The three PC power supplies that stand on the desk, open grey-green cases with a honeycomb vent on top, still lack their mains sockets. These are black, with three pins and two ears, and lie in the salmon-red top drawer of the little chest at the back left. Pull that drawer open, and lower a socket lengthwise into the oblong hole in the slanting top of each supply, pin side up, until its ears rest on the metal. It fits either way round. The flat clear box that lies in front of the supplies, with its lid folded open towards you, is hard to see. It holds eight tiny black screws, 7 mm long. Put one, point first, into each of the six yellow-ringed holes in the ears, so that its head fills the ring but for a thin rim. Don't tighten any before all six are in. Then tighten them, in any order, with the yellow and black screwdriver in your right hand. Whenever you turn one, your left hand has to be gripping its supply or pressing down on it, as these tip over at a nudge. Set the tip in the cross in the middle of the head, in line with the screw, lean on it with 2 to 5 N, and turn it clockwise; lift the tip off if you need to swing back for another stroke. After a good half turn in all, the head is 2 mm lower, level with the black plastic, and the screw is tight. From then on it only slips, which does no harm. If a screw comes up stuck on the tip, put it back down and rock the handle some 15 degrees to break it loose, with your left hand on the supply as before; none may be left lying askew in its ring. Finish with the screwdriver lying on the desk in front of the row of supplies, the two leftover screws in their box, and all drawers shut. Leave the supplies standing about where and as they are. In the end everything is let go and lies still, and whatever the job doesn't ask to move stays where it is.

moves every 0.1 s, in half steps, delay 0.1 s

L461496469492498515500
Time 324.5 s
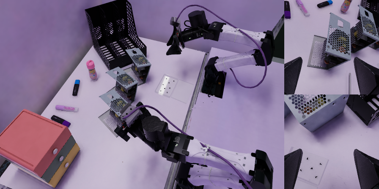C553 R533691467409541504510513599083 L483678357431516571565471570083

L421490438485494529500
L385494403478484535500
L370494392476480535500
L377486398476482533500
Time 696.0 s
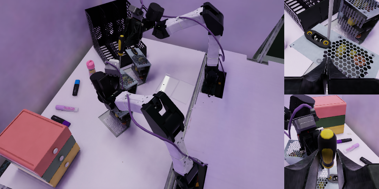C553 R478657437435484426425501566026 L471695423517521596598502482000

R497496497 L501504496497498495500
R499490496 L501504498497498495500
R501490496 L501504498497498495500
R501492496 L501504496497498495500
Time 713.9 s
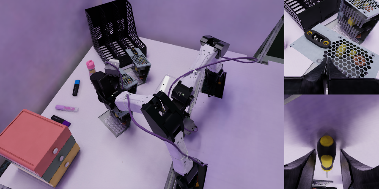C553 R535736389496600509425503434037 L471695423517521596598502482000

R498506507504504507500 L501504498497498495500
R500506506503504505500 L501504498497498495500
R502504508 L501504496497498495500
R503504505 L501504498497498495500
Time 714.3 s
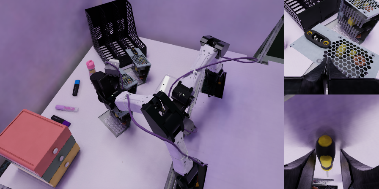C553 R534736390493599510423501436037 L471695423517521596598502482000

R503504505 L501504498497498495500
R503504505 L501504498497498495500
R503502505501500498463 L501504496497498495500
R505502505501500498463 L501504496497498495500
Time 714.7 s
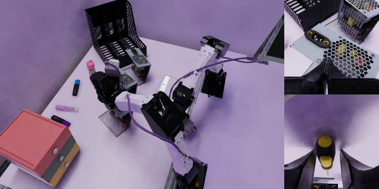C553 R534736390492599510423500436032 L471695423517521596598502482000

R505502505501500496474 L501504498497498495500
R507502504501500496475 L501504498497498495500
R507502502501500496475 L501504498497498495500
R507502502 L501504496497498495500
R507502502 L501504498497498495500
R505502503 L501504498497498495500
R505502503 L501504498497498495500
R505502503 L501504498497498495500
R507502502 L501504498497498495500
R507502502 L501504498497498495500
R507502502 L501504498497498495500
R507502502 L501504498497498495500
R513448511495508491490 L501504498497498495500
R522394521492518486490 L501504498497498495500
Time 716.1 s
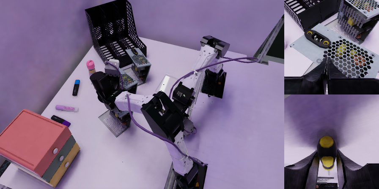C553 R534736390491599511423500436026 L471695423517521596598502482000

R500370516467536492490 L501504498497498495500
R456352499441554512490 L501504498497498495500
R429350498426564526490 L501504498497498495500
R424362504427568528490 L501504498497498495500
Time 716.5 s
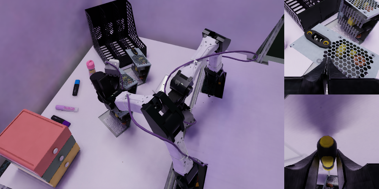C553 R535722395501600497411500454026 L471695423517521596598502482000

R430376509428564524490 L501504498497498495500
R435386511429562521490 L501504498497498495500
R433382514427560522490 L501504498497498495500
R429372513424560525490 L501504498497498495500
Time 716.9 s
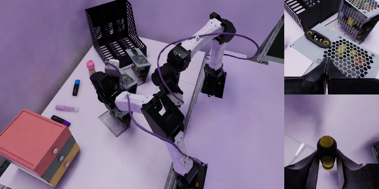C553 R529709402493595471401489488026 L471695423517521596598502482000

R427360513420556528490 L501504498497498495500
R425354514419554528490 L501504498497498495500
R422346517417550531490 L501504498497498495500
R420338519416546533490 L501504498497498495500
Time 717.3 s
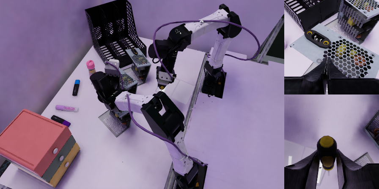C553 R523697408479584450403487519026 L471695423517521596598502482000

R417328524413542538490 L501504498497498495500
R416316527412538542490 L501504498497498495500
R411302532412532549490 L501504496497498495500
R407288538413526554490 L501504498497498495500
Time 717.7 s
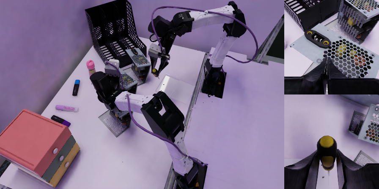C553 R513679417455556430414496552026 L471695423517521596598502482000

R400286545419520559490 L501504498497498495500
R396286553425514561490 L501504498497498495500
R398314550441508559490 L501504498497498495500
R397344546457504555490 L501504498497498495500
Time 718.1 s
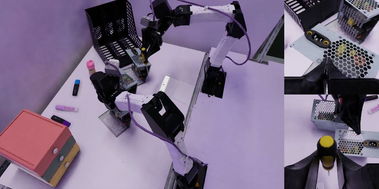C553 R501662425439526425423505564026 L471695423517521596598502482000

R404382536471502547490 L501504498497498495500
R415392529481502546490 L501504498497498495500
R432386523490502548490 L501504498497498495500
R441382520497504551490 L501504498497498495500
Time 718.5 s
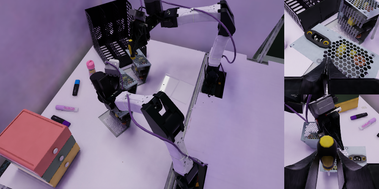C553 R486659431437509423424514564026 L471695423517521596598502482000

R447388520499506550490 L501504498497498495500
R449400520501506549490 L501504498497498495500
R455422516502506545490 L501504498497498495500
R460438513503508541490 L501504498497498495500
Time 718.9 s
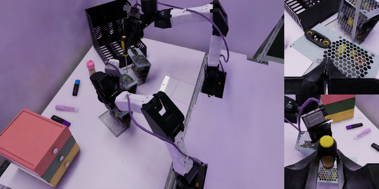C553 R479657433437502422423511563026 L471695423517521596598502482000

R473448507504508536490 L501504498497498495500
R481454505504508532490 L501504498497498495500
R486450504504508530490 L501504498497498495500
R488454507503508528490 L501504498497498495500
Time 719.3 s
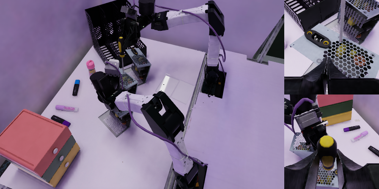C553 R477658433437501422423510563026 L471695423517521596598502482000

R488450507505508528490 L501504498497498495500
R488450507505508528490 L501504498497498495500
R488448507505508528490 L501504498497498495500
R488448507503508526490 L501504498497498495500
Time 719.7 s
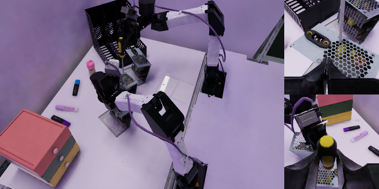C553 R477658433437501422423510563026 L471695423517521596598502482000

R489450507503508526490 L501504498497498495500
R491452505504508524490 L501504498497498495500
R493460504503506520490 L501504496497498495500
R495466503502504516490 L501504498497498495500
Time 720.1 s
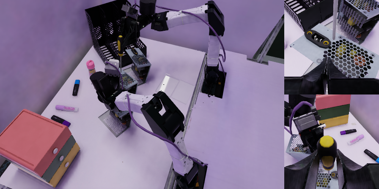C553 R476656434436498423423505564026 L471695423517521596598502482000

R498470501501502512490 L501504498497498495500
R500476500502502508490 L501504498497498495500
R502482499 L501504498497498495500
R504488499 L501504498497498495500
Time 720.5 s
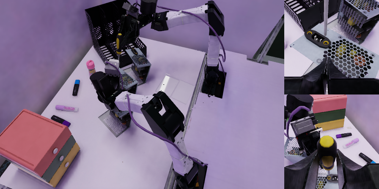C553 R475653434435495425424500565026 L471695423517521596598502482000

R505494497 L501504496497498495500
R505498497 L501504498497498495500
R505498497 L501504498497498495500
R505498497 L501504498497498495500
R505498497 L501504496497498495500
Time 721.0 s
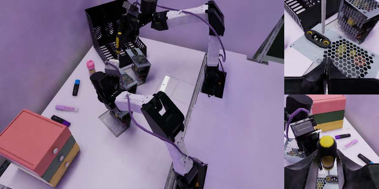C553 R475652434434495425425500566026 L471695423517521596598502482000

R503498497 L501504498497498495500
L501504498497498495500
L501504498497498495500
L501504498497498495500
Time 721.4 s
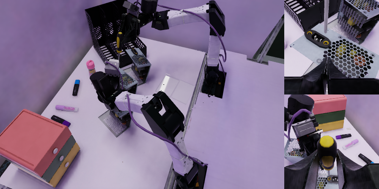C553 R475652434434495425425500566026 L471695423517521596598502482000

L501504498497498495500
L501504498497498495500
R500504500 L501504496497498495500
R500506500502498501490 L501504498497498495500
R501512504501498504490 L501504498497498495500
R502516506 L501504498497498495500
R502524506 L501504498497498495500
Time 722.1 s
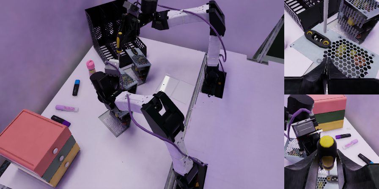C553 R475652434434495425425498566026 L471695423517521596598502482000

R502532506 L501504498497498495500
R502540506 L501504498497498495500
R502544506498498494490 L501504498497498495500
R502546506498498492490 L501504498497498495500
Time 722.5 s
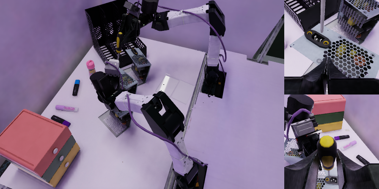C553 R475652434435494425425497566026 L471695423517521596598502482000

R502542506498498492490 L501504496497498495500
R502542506498498492490 L501504498497498495500
R500540506498498494490 L501504498497498495500
R500538506498498494490 L501504498497498495500
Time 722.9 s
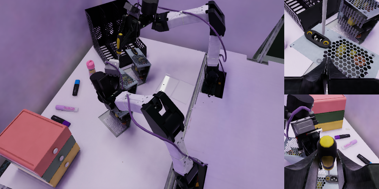C553 R475653434435494425425497566026 L471695423517521596598502482000

R500538506498498494490 L501504498497498495500
R500538506498498494490 L501506498497498495500
R500538506498498494490 L501504498497498495500
R500538506498498492490 L501504498497498495500
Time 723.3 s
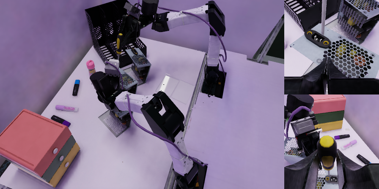C553 R475654434435494425425497566026 L471695423517521596598502482000

R499534504498498492490 L501504498497498495500
R499524502 L501504498497498495500
R497516503 L501504498497498495500
R497514503 L501504498497498495500
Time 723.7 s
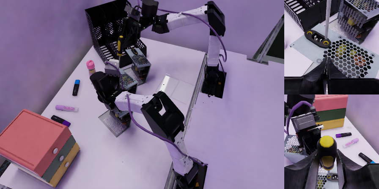C553 R476657434435495424424498565026 L471695423517521596598502482000

R497510503 L501506498497498495500
R499506502 L501504498497498495500
L501504498497498495500
L501504498497498495500
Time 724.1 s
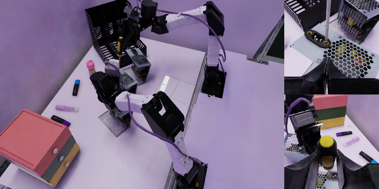C553 R476658434435495424424499565026 L471695423517521596598502482000

L501504496497498495500
L501504496497498495500
R501498496 L501506498497498495500
R500494494501500502490 L501504498497498495500
R500494494 L501506498497498495500
R501494496 L501504498497498495500
R499494498 L501504498497498495500
R499494498 L501504498497498495500
R499494498 L501506498497498495500
R499494498 L501504498497498495500
R499494498 L501506498497498495500
R499494498 L501504498497498495500
R499494498 L501504498497498495500
R499496498 L501504498497498495500
R499496498 L501504498497498495500
R499496498 L501504498497498495500
R499496498 L501504496497498495500
R500496500 L501504498497498495500
R499496498 L501504498497498495500
R501496498 L501504498497498495500
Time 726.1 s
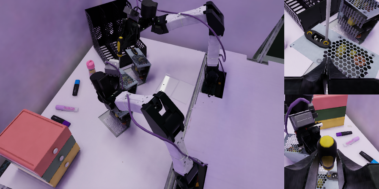C553 R475658434435495424424499565026 L471695423517521596598502482000

R501496498 L501504498497498495500
R502496499 L501504498497498495500
R502496501 L501504498497498495500
R502496501 L501506498497498495500
R501496502 L501506498497498495500
R501496502 L501504498497498495500
L501504498497498495500
L501506498497498495500
L501504496497498495500
R496506501501500498490 L501504498497498495500
R492520502501500496490 L501506498497498495500
R490548501498502484490 L501504498497498495500
R490576501495506472490 L501504498497498495500
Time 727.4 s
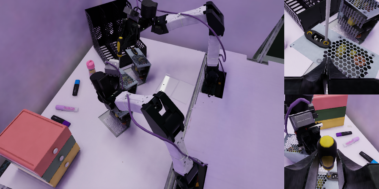C553 R475658434435495424424499565026 L471695423517521596598502482000

R488584501494516469490 L501504498497498495500
R487588499493526467490 L501504498497498495500
R488588501493540465490 L501504498497498495500
R489592505492550463490 L501506498497498495500
